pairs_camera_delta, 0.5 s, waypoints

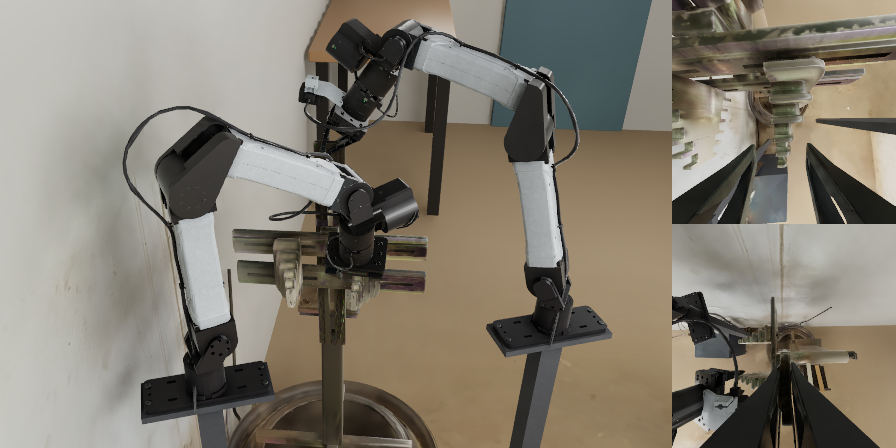R -17 -140 1236, -55 67 50, 11 -54 83, 12. L 36 90 1224, 1 50 87, 99 11 -8, 52. Camera 1763, 0 -86 -51

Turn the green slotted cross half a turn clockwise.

R: position x=+47 y=+3 z=-4 rotation rx=+0.1 ry=-0.1 rz=-0.1 grip=-3 | L: position x=-9 y=-50 z=-45 rotation rx=+4.5 ry=+10.6 rz=-0.6 grip=+1
